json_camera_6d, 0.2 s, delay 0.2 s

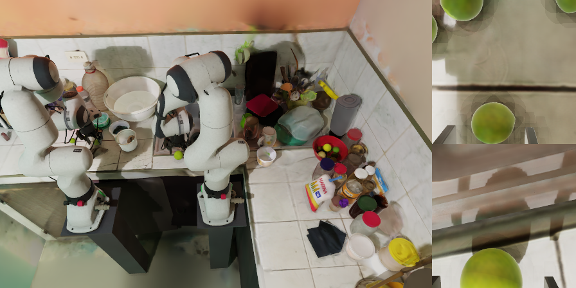R -204 57 1430, -4 74 67, 99 14 -10, 81. L -688 -9 1487, -1 63 78, 100 -3 4, 58. Camera 1189, 0 -62 -78
{"right": {"position": [-0.204, 0.057, 1.430], "rotation": [0.162, -0.656, 0.737, 0.986, 0.136, -0.096], "gripper": 0.081}, "left": {"position": [-0.688, -0.009, 1.487], "rotation": [-0.050, -0.778, 0.627, 0.999, -0.030, 0.042], "gripper": 0.058}}

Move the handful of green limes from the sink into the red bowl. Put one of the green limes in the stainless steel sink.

{"right": {"position": [-0.203, 0.058, 1.434], "rotation": [0.154, -0.662, 0.733, 0.988, 0.120, -0.099], "gripper": 0.082}, "left": {"position": [-0.688, -0.008, 1.502], "rotation": [-0.055, -0.777, 0.627, 0.998, -0.039, 0.039], "gripper": 0.057}}
